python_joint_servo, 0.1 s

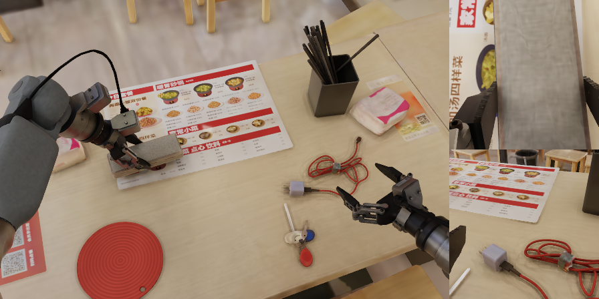R joints -101 63 73 132 40 -31 -26, 416 -341 146, 92 23 -30, 24 -97 -1, 100. L joints -25 -72 64 -41 -36 16 72, 664 41 49, 1 -49 -87, -100 -2 0, 58. Camera 62 59 959, 51 -18 -84, -33 -94 0
right.servo_j([-1.767, 1.103, 1.267, 2.306, 0.694, -0.539, -0.447])
right.gripper.move(0.100)
left.servo_j([-0.437, -1.251, 1.120, -0.717, -0.636, 0.282, 1.262])
left.gripper.move(0.058)

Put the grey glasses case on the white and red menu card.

left.servo_j([-0.425, -1.303, 1.124, -0.631, -0.631, 0.258, 1.269])
left.gripper.move(0.044)
